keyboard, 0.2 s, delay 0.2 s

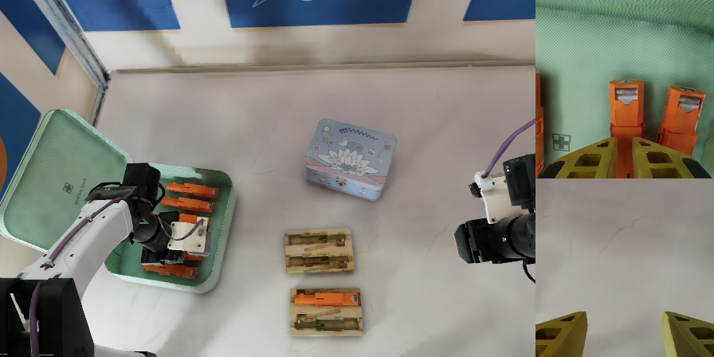R 290 688 220, -5 96 28, 99 1 14, 45. L -260 816 259, 19 98 -1, -4 0 -100, 8. Camera 856, -8 89 46, 100 10 0

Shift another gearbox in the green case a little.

L> r2 w1 e5 x1
